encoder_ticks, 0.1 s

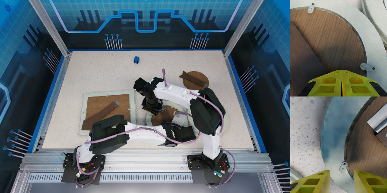R joints 45 115 87 -62 -1 78, 251 -27 51, -2 1 -100, -51 -86 0, 27. L joints -76 123 85 -25 -35 -50, 176 -155 39, 62 -25 -74, -37 -93 1, 0. Camera -108 4 844, 50 0 -87, 0 -100 0
2566,3355,3040,1339,2039,2935,27,1179,3451,3011,1759,1652,1479,0

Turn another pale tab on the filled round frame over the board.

2574,3356,3024,1352,2050,2973,28,1188,3467,3014,1781,1641,1497,0
